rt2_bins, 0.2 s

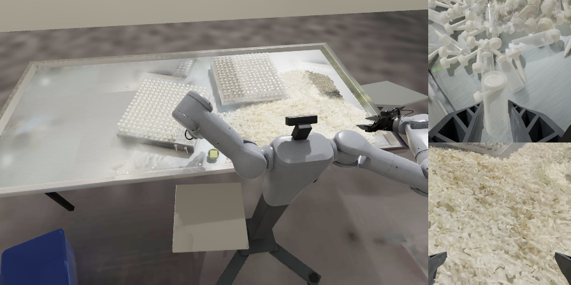R 255 -508 202, 71 38 -59, 48 -88 1, 82. L 367 303 82, 49 -25 -83, -81 -49 -33, 18. Camera -447 395 1103, 59 -9 -80, -13 -99 1

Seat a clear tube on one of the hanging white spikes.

0 128 128 128 128 128 128 1 132 139 132 107 116 144 241
